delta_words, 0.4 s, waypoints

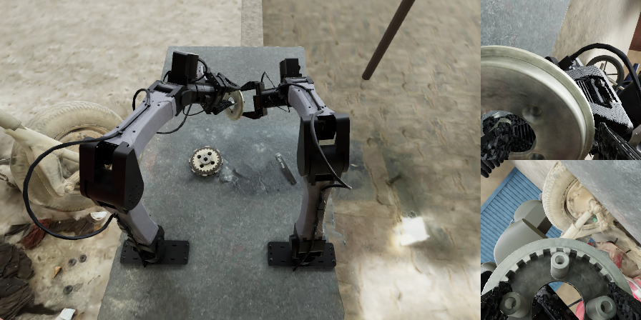R -13 659 560, -95 31 10, 13 64 -76, 67. L -25 619 555, 74 53 41, 45 -85 28, 59. Camera 842, 0 88 47, 100 0 0

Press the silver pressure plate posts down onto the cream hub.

R tipaway 0 close 15 L left 1 up 6 tipaway 1 close 1
